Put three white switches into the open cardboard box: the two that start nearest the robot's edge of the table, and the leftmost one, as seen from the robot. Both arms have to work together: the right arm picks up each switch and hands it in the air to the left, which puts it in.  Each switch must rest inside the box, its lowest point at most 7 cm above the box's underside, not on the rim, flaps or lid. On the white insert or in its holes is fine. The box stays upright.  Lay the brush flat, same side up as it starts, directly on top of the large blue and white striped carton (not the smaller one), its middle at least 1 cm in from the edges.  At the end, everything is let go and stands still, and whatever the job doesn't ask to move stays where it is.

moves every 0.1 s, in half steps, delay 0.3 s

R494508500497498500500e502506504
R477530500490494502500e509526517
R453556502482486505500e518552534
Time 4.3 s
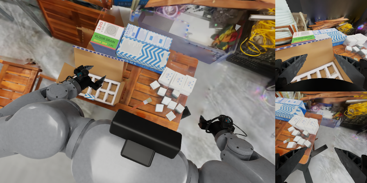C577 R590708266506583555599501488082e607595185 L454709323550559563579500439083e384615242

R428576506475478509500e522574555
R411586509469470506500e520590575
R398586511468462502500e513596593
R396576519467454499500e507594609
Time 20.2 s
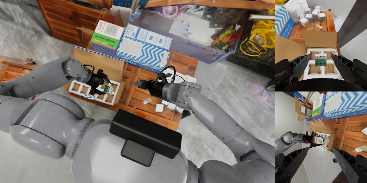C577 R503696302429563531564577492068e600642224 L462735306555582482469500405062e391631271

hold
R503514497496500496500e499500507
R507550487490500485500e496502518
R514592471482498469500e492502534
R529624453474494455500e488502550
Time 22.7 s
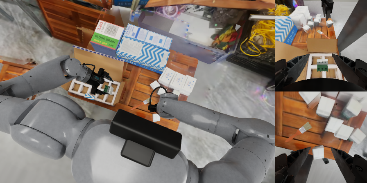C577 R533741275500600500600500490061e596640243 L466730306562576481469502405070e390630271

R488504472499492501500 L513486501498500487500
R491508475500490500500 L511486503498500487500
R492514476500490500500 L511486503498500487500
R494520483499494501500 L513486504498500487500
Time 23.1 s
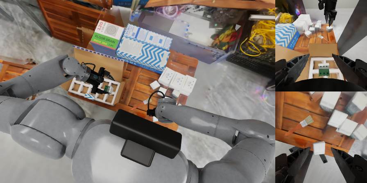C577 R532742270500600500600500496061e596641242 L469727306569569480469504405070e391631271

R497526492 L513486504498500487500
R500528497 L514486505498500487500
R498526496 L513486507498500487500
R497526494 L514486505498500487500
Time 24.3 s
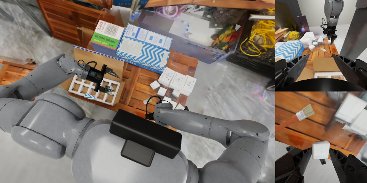C577 R531751267500600500600500501044e593645242 L478717307586546477469510405070e394636270

R498480496 L514486503498500487500
R500472497 L516488501498500487500
R501472501 L516488501498502487500
R500478500 L513492501498502490500
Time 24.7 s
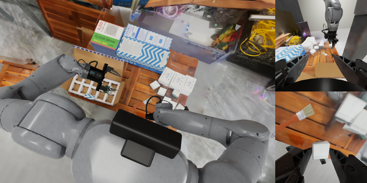C577 R531750267501600500600499502044e593644242 L480713308589538477470511405070e395639270

R500486500 L509496503
R501490499 L506498500500500497500
R501490499 L506496500498500496500
R500492500 L506496500
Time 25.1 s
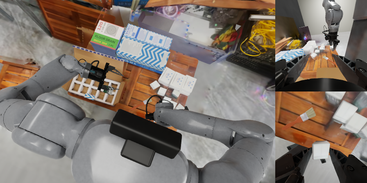C577 R531745267500600500600500501044e595642242 L483711308592531476471513405070e397641270

R500492500 L504498501500500497500
R500494500
R500494500 L503500500
R500494500 L504500498
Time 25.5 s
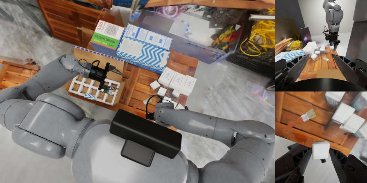C577 R531744267500600500600500501044e595642242 L484710308593529476471513405070e397642270

R501494499 L504498498
R501494499 L504498498500500497500
R501494499 L504498498
R499494499 L504500498
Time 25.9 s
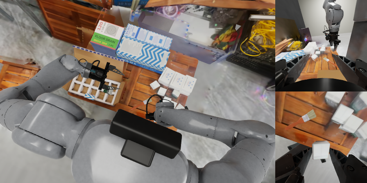C577 R531743267500600500600500501044e596641242 L484710308593528476471513405070e397642270

R499496499 L504498498
R500494500 L506498500
R500494500 L504498498
R500494500 L504498498
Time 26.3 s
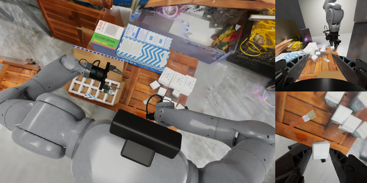C577 R531742267500600500600500501044e596641242 L485709308593527476472513405070e398642270

R501496499 L503498500500502497500e506510494
Le506510494
hold
hold
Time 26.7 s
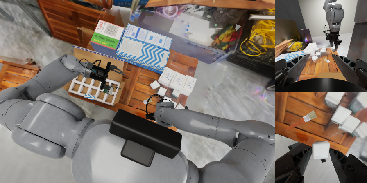C577 R531740267500600500600500501044e596641242 L486709308593527475471513405070e398643270

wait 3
R490498504500502506490e500500497
R465494519503504517490e500504494
R437488540505508530490e496510490
R419480558508512541490e494516486
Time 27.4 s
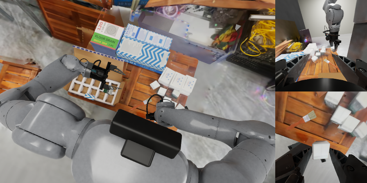C577 R530740267499600500600501501044e596641241 L486709308593526475471513405070e398644269

R408466576511516549490e494518480
R408450584514518552490e494518478
R419434591515518553490e494518478
R434426589515516553490e495516476
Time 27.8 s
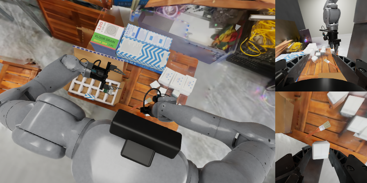C577 R513735279470595507595531495044e596643239 L486709308593526475471513405070e398644269

R454424586517516549490e495516476
R470432571515514539490e495514479
R486446553511510529490e495510485
R495468531506506517490e498506490
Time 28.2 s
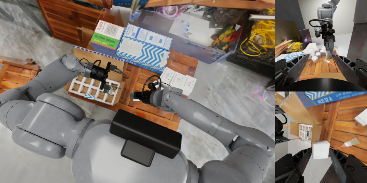C577 R498719298437574524574566491044e595646235 L486709308593526475471513405070e398644269

R500490511503504506490e500502494
hold
hold
hold
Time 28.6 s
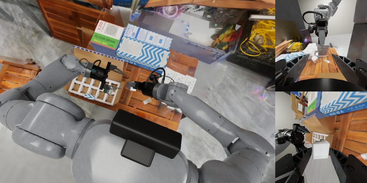C577 R496711306429563531564576492044e594647232 L486709308593526475471513405070e399644269

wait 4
L510504496
L521506492
L527506490
L527506487
L527506487
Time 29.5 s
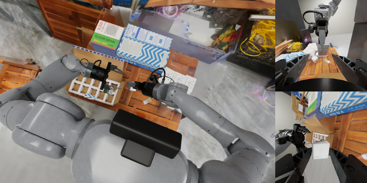C577 R495711306429563531564577491044e594647232 L487709308593527476471513405070e399644269

L528506488
L527506490
L525506488
L522504488500500500487
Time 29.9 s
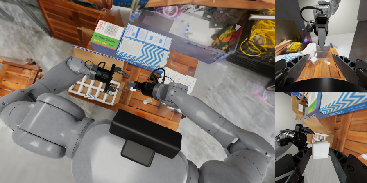C577 R495711306429563531564577491044e594647232 L492711306593526476471513405070e401647268

L520502491500500500487
L513502493500500500460
L507502496500502500460
L504500498500500500460
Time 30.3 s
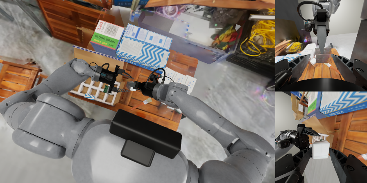C577 R495711306429563531564577491044e594647232 L497712305593527476472514405058e402648268

R497500497 L503498500500500500460
R497500497 L503498500500500500460
R497498497 L503498500500500500460
R497498497499498501526
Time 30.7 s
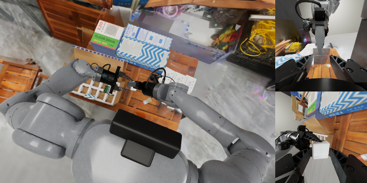C577 R496711306429563532564576491044e594647232 L497712304593527475471514405043e403649268

R498498496499498501526
R500498500500500500521
R504500504
R504500504
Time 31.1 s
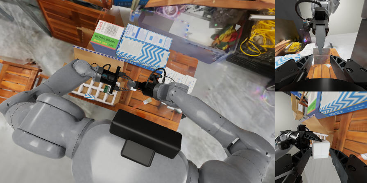C577 R495711305428563530563577491064e594647232 L497712304593527475471514405043e403649267

R504500504
R511496503
R517492500
R518492501
R521488501 L492492503
